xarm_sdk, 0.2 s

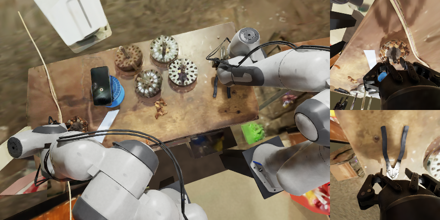R 479 -254 46, -1 0 -100, 46 89 -1, 80. L 489 532 72, 17 -22 -96, 78 63 0, 43. Camera 241 167 1133, 15 -6 -99, -39 -92 0
right.set_servo_cartesian([479.2, -254.5, 45.9, -179.6, -0.1, 152.9])
right.set_gripper_position(778)
left.set_servo_cartesian([488.9, 531.8, 72.3, -179.7, 16.3, 129.1])
left.set_gripper_position(414)

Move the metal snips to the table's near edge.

right.set_servo_cartesian([482.0, -254.0, 31.5, -179.7, -0.1, 154.1])
right.set_gripper_position(771)
left.set_servo_cartesian([487.9, 531.1, 92.7, -179.8, 15.9, 128.9])
left.set_gripper_position(410)
